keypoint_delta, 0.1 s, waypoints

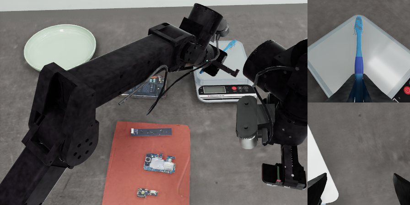R 207 488 271, 1 100 -1, 22 1 98, 87. L 147 542 576, 46 68 57, 76 4 -65, 9. Camera 612, 0 78 63, 100 0 0

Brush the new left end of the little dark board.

R501499499499501496501501504 L503504503492497509506498497
